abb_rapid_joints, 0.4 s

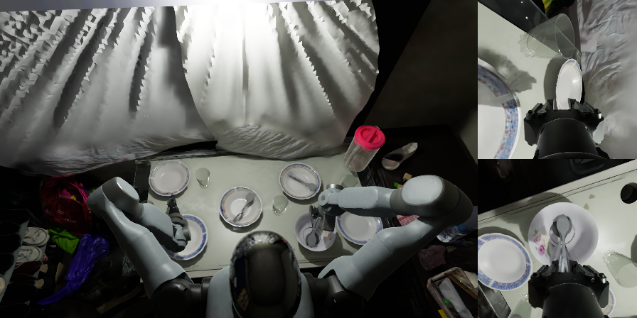R joints -102 -53 34 128 -11 7 -30, 343 -303 130, 17 -5 -98, 26 97 0, 23. L joints 141 51 -35 -119 105 -19 68, 491 355 77, 81 22 -54, 52 15 84, 31. Camera -107 46 1352, 54 -1 -84, -4 -100 -1
T_ROB_R: MoveAbsJ [-101.5,-53.4,34.4,128.3,-11.1,6.5,-30.2], vmax, fine, tool0;
T_ROB_R: g_MoveTo 23.0;
T_ROB_L: MoveAbsJ [140.6,51.4,-34.8,-119.1,104.9,-19.0,67.7], vmax, fine, tool0;
T_ROB_L: g_MoveTo 31.1;

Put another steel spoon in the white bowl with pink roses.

T_ROB_R: MoveAbsJ [-107.9,-60.2,51.5,121.4,7.7,6.0,-36.5], vmax, fine, tool0;
T_ROB_R: g_MoveTo 24.1;
T_ROB_L: g_MoveTo 32.3;
